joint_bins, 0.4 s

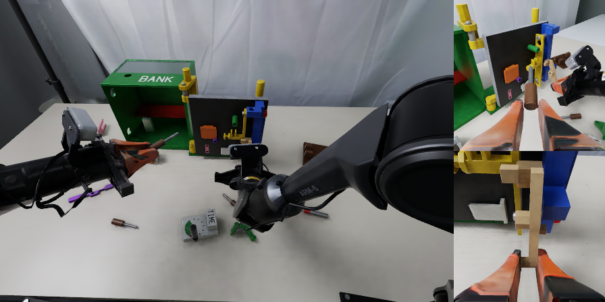R joints 55 118 -47 76 -46 -28, 353 -69 55, 85 -4 -52, -4 -100 1, 15. L joints 10 79 -19 69 -57 -37, 279 145 195, 63 -73 -27, -76 -65 -2, 13. Camera -14 -12 481, 72 0 -70, 0 -100 0

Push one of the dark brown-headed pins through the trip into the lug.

124 128 126 126 130 126 0 128 128 128 128 128 128 0
